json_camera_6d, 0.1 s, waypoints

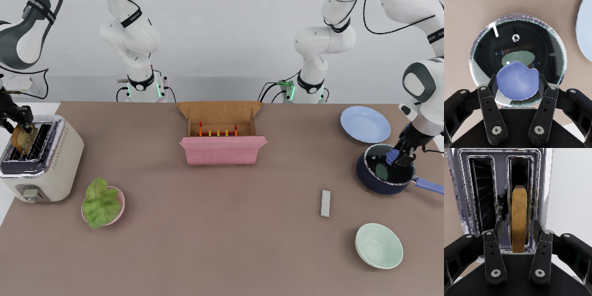R -631 -58 873, -4 59 81, -100 1 -6, 48. L 586 31 943, -2 58 81, 40 -74 54, 61. Camera 900, 2 -58 -81
{"right": {"position": [-0.631, -0.058, 0.873], "rotation": [0.044, 0.808, -0.588, -0.998, 0.011, -0.060], "gripper": 0.048}, "left": {"position": [0.586, 0.031, 0.943], "rotation": [-0.916, -0.336, 0.221, 0.402, -0.742, 0.537], "gripper": 0.061}}

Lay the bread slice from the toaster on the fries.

{"right": {"position": [-0.631, -0.058, 0.873], "rotation": [0.038, 0.809, -0.587, -0.999, 0.009, -0.053], "gripper": 0.014}, "left": {"position": [0.586, 0.022, 0.931], "rotation": [-0.915, -0.336, 0.223, 0.403, -0.743, 0.534], "gripper": 0.021}}
